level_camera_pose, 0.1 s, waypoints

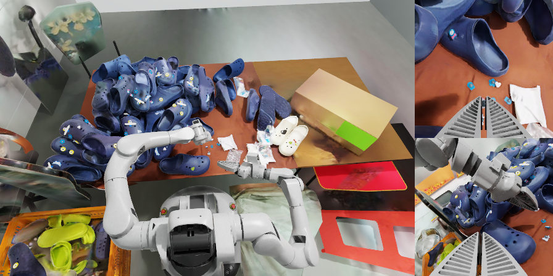R 62 1072 540, -91 24 35, 42 53 74, 4. L -25 1181 763, 8 89 45, 94 -22 26, 5. Camera 1298, 0 84 55, 100 1 0
R515768385409524535542553574004 L494795441508589545594478526005

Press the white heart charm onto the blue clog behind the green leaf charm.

R514766388404517524529565571004 L492776433546575547577440521000
